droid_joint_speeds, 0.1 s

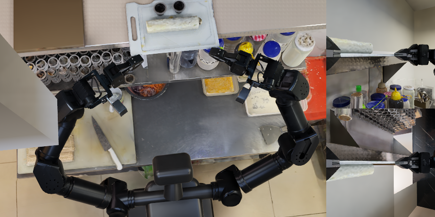R joints 41 -121 -88 -79 -44 -23 46, 438 -177 796, 50 87 0, 0 -1 100, 0. L joints 24 132 66 -85 51 -19 -32, 437 82 797, 50 -87 0, 1 0 -100, 0. Camera -97 50 2076, 27 -3 -96, -10 -99 0

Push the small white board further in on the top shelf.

[0.11, -0.18, 0.02, 0.31, 0.02, -0.17, 0.01, 1.00, 0.17, 0.16, 0.00, 0.31, -0.02, -0.18, -0.01, 1.00]
